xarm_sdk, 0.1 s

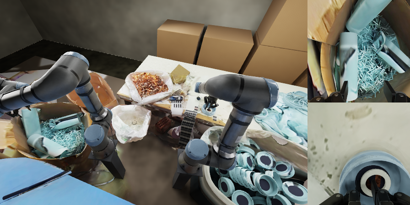R 478 -470 29, -6 6 -100, -72 -69 0, 22. L 90 854 202, 5 17 -98, 97 -26 1, 62. Camera -351 -112 952, 66 10 -74, 15 -99 0
right.set_servo_cartesian([478.0, -470.3, 28.7, 179.9, 5.3, -46.1])
right.set_gripper_position(217)
left.set_servo_cartesian([89.6, 853.7, 201.5, 179.6, -10.1, 75.1])
left.set_gripper_position(604)

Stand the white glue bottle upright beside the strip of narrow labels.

right.set_servo_cartesian([480.9, -469.0, 57.7, 179.9, 4.5, -46.1])
right.set_gripper_position(224)
left.set_servo_cartesian([89.7, 853.7, 201.7, 179.7, -10.1, 75.1])
left.set_gripper_position(602)
